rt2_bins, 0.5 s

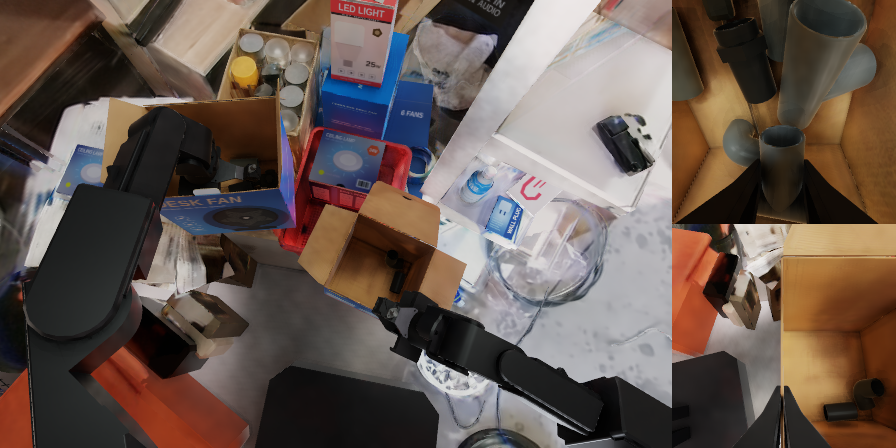R 389 18 308, 19 66 -72, 96 -26 1, 2. L 571 392 296, -6 20 -98, -98 -19 2, 29. Camera 349 86 976, 27 5 -96, 17 -99 0

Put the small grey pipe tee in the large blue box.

0 128 128 128 128 128 128 255 128 129 118 126 129 124 255
